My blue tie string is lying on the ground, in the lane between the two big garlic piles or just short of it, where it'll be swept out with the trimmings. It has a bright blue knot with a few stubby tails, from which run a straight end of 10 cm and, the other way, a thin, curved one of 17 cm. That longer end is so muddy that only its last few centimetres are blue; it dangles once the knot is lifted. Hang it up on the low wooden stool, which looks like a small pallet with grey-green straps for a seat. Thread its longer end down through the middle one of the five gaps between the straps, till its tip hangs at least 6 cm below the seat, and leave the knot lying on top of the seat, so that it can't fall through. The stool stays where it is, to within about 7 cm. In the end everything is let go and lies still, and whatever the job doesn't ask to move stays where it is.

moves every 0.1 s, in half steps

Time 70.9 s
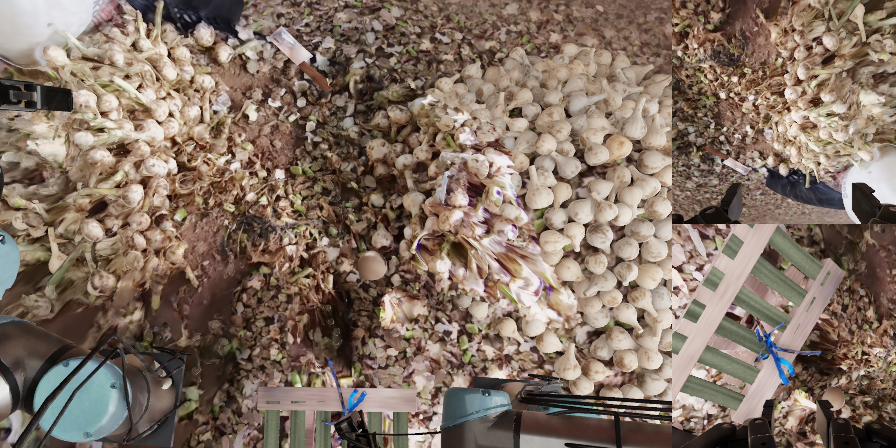C573 R512720235501591542450464579038 L404652342506589546401501510087

hold
hold
hold
hold
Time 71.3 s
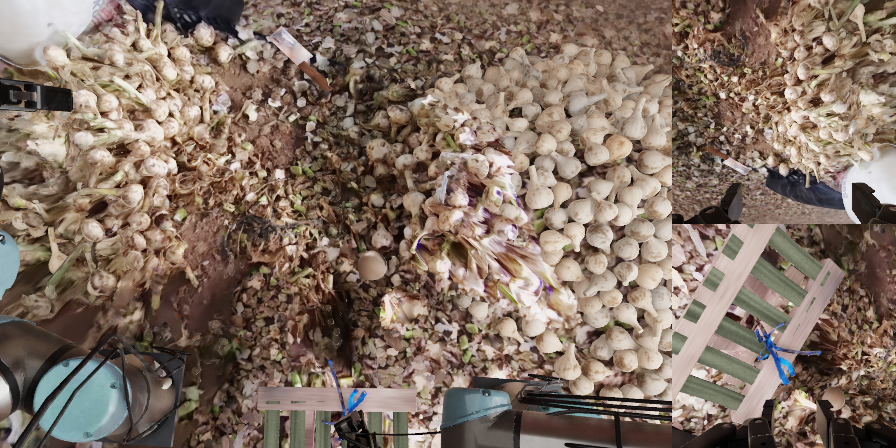C573 R512720235501591542450464579038 L404652342506589546401501510087

hold
hold
hold
hold
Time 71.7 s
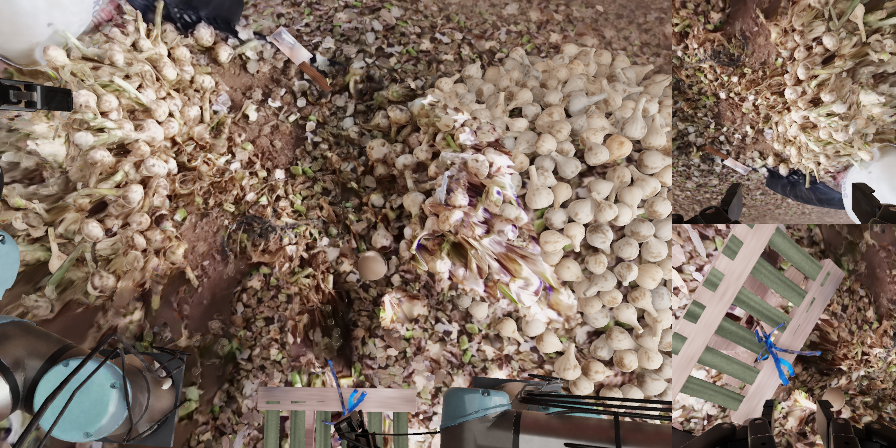C573 R511720235501591542450464579038 L404652342506589546401501510087

hold
hold
hold
hold
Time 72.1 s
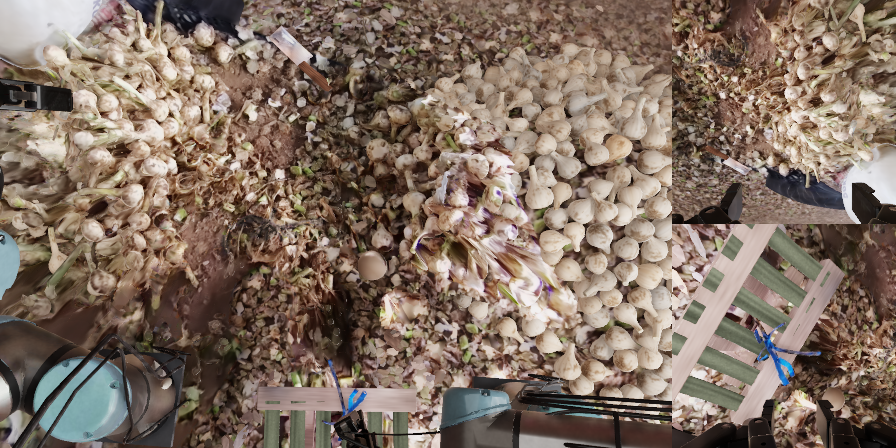C573 R511720235501591542450464579038 L404652342506589546401501510087

done
